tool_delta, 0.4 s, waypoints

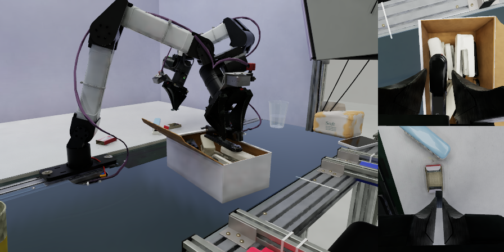R -63 240 1260, -39 88 -27, -60 -2 80, 11. L 113 208 724, 37 68 -63, -87 0 -50, 46. Camera 331, 0 25 97, 100 0 0

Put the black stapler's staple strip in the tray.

R482487531507506496489 L495503505498500498501
